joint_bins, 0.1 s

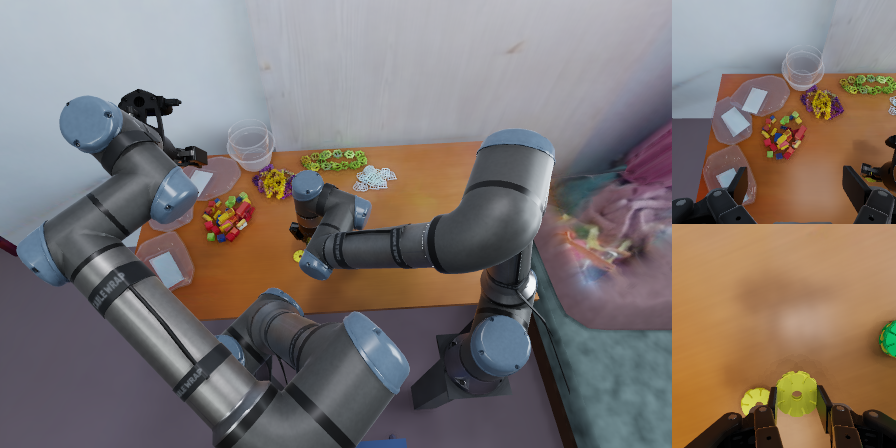R joints -28 -109 -114 -46 90 81, 366 96 45, 0 0 -100, -34 -94 0, 39. L joints -45 -53 -110 -86 70 41, 372 361 442, 49 1 -87, 0 -100 -1, 87. Camera -177 48 1079, 51 -2 -86, -6 -100 -2

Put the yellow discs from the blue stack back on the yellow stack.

128 128 128 128 128 128 88 128 128 128 128 128 128 254
